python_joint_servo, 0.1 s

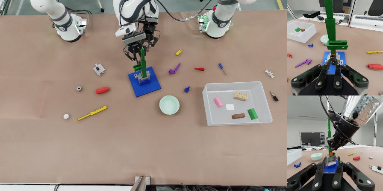R joints 91 48 3 -101 -80 79 152, 237 19 137, 98 -18 2, -18 -98 0, 40. L joints -56 29 -19 -106 61 112 -129, 347 -6 156, 66 26 -70, 37 -93 0, 19. Camera 871 50 1022, -35 -4 -94, 0 100 -4
right.servo_j([1.586, 0.841, 0.060, -1.764, -1.394, 1.372, 2.649])
right.gripper.move(0.040)
left.servo_j([-0.980, 0.511, -0.337, -1.848, 1.069, 1.947, -2.258])
left.gripper.move(0.019)

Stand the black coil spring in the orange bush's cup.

left.servo_j([-0.973, 0.496, -0.343, -1.864, 1.069, 1.950, -2.259])
left.gripper.move(0.000)
